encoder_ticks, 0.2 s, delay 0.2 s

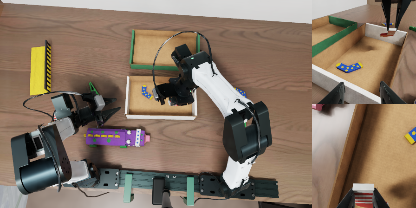R joints 29 113 89 -68 -21 -82, 292 -30 103, -20 29 -93, 93 34 -9, 18. L joints 22 88 21 5 77 57, 263 181 111, 48 -86 -20, -87 -50 6, 36. Camera 10 23 925, 31 1 -95, 6 -100 1
2373,3335,3058,1270,1813,1112,18,2293,3050,2291,2107,2921,2699,36

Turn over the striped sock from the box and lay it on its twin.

2305,3260,2954,1314,1539,1115,0,2194,3044,2204,2374,2952,2695,37
